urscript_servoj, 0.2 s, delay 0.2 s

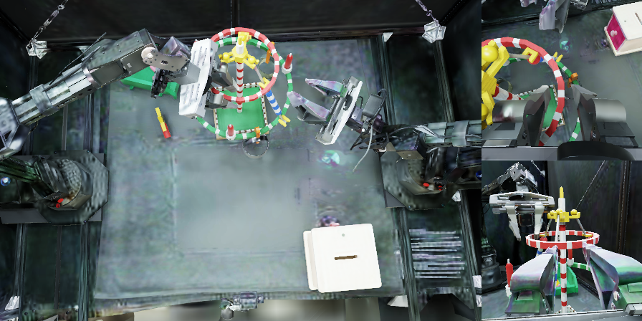R joints -16 -17 67 13 -74 -10, 137 -133 307, 44 83 34, 88 -48 4, 28. L joints 25 -2 -5 -23 65 -140, 125 20 315, -12 -60 -79, -98 19 0, 26. Camera -165 19 1052, 21 -1 -98, -4 -100 0
servoj([-0.2857, -0.2900, 1.1625, 0.2239, -1.2852, -0.1715]) # right
rq_move(138) # right
servoj([0.4401, -0.0295, -0.0808, -0.4095, 1.1330, -2.4432]) # left
rq_move(143) # left

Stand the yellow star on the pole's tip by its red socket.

rq_move(132) # right
servoj([0.4917, -0.0845, -0.1301, -0.4182, 1.2529, -2.4357]) # left
rq_move(135) # left
